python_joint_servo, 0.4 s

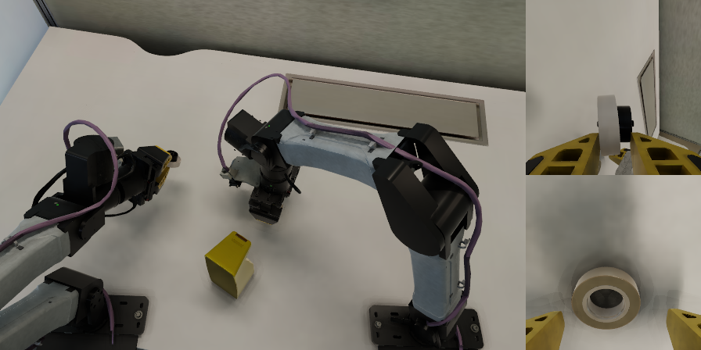R joints 50 115 82 -56 0 -21, 238 -23 33, 2 1 -100, 95 -31 1, 68. L joints -16 52 20 -1 14 -82, 271 193 113, 72 -44 -54, 46 -28 84, 20. Camera -113 -14 792, 47 2 -88, 4 -100 0
right.servo_j([0.881, 2.003, 1.428, -0.978, 0.005, -0.371])
right.gripper.move(0.068)
left.servo_j([-0.274, 0.912, 0.344, -0.018, 0.239, -1.425])
left.gripper.move(0.020)

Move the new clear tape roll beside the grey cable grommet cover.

right.servo_j([0.887, 2.025, 1.412, -0.959, 0.004, -0.369])
left.gripper.move(0.016)
